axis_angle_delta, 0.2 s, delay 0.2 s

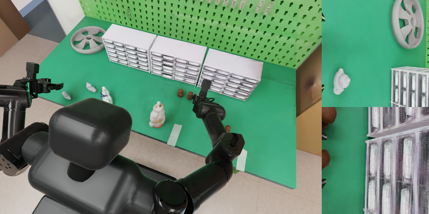R 662 -203 61, 69 4 -72, 4 -100 -1, 53. L 354 591 187, 77 1 -64, 2 -100 1, 81. Camera -16 -218 1040, 46 20 -87, 39 -92 0

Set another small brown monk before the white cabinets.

right position: -5.9 -7.7 3.2; rotation: -0.02 0.10 0.99 11.1; gripper: 5.8
left gripper: 8.2
